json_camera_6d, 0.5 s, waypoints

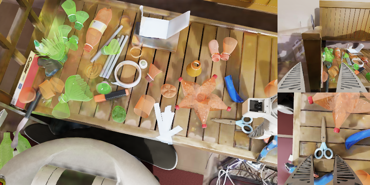R 366 100 797, 0 29 96, 14 -95 28, 68. L -399 41 618, 20 -78 60, 98 20 -6, 119. Camera 809, 0 -29 -96
{"right": {"position": [0.366, 0.100, 0.797], "rotation": [-0.989, -0.137, 0.046, 0.145, -0.948, 0.285], "gripper": 0.068}, "left": {"position": [-0.399, 0.041, 0.618], "rotation": [0.073, -0.598, -0.798, 0.978, 0.199, -0.060], "gripper": 0.119}}

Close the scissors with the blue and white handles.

{"right": {"position": [0.363, 0.094, 0.750], "rotation": [-0.989, -0.142, 0.042, 0.148, -0.946, 0.287], "gripper": 0.075}, "left": {"position": [-0.399, 0.041, 0.618], "rotation": [0.073, -0.598, -0.798, 0.978, 0.199, -0.060], "gripper": 0.119}}
